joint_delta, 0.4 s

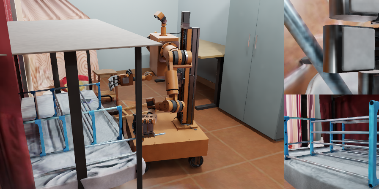R joints 54 -69 -85 -94 19 -27 90, 321 -323 216, -5 99 12, -59 -12 80, 114, tips -130 -31 146, -226 -161 109, -204 -194 105, -175 -219 94. L joints -91 -60 -28 100 71 -129 81, 311 554 64, 6 2 -100, -41 91 -1, 0, tips -139 69 118, -121 92 110, -67 84 91, -45 108 82. Torso joints 358. Base. Camera 584 2129 964, -17 -92 -34, -98 18 0

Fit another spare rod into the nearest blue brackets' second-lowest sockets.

R500500500500500500500499t499499500i501500500m500500500r500500500 L578522484533591522407500t499500500i499500500r500500500 B500500499
